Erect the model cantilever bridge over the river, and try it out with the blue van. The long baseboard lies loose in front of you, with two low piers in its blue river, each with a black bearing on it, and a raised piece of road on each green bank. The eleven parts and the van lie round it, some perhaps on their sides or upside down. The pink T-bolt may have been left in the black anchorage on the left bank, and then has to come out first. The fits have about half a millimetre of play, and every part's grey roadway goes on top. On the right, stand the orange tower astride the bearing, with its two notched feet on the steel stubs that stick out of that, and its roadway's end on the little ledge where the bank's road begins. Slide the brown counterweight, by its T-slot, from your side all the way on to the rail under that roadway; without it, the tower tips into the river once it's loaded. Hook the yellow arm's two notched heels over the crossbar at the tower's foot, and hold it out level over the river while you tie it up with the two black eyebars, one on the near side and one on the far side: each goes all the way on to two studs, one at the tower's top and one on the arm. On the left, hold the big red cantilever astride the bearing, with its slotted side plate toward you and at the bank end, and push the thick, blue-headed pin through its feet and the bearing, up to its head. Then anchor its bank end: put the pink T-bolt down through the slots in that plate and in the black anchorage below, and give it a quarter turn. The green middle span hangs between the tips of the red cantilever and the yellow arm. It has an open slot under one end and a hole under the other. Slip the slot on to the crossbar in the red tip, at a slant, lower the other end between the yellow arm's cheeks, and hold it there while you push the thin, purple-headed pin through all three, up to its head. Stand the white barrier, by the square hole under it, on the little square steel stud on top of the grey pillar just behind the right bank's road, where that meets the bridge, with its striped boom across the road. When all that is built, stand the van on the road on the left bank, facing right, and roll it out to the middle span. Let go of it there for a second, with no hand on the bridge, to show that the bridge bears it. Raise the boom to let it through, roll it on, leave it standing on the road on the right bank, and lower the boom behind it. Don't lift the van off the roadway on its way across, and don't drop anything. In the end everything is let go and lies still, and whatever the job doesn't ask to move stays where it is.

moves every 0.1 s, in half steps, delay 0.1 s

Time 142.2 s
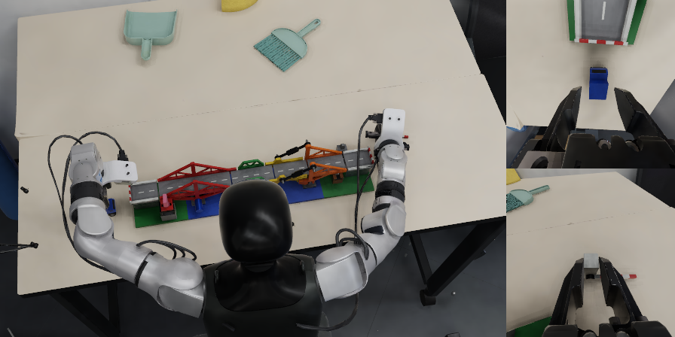C561 R578822460506548587600502492018e564787376 L417817407500600500520500402046e428761363

R496502500500500502490
R498502500500500502490
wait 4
R500488500
R500474500
R501458490498508500490
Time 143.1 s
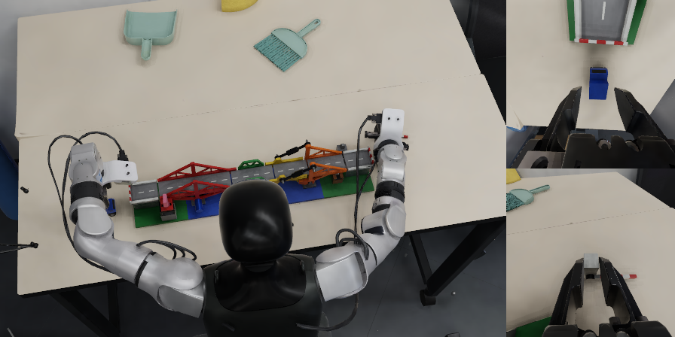C561 R577822460506549587600502493018e564787376 L417817407500600500520500402046e428761363

R506442483498516498490
R505432472500524498490
R502430468500526498490
R503440454500528498490
R508444449502530496490
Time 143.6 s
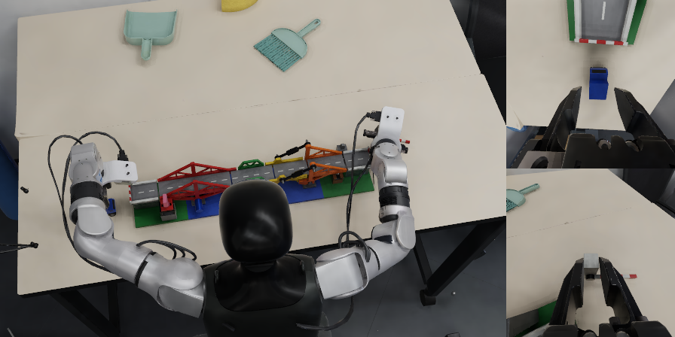C561 R577815453518554582598499479018e569789370 L417817407500600500520500402046e428761363

R509454437504532496490
R508462428506532497490
R510476411506536499490
R516484399508540497490
R520496383511548495490
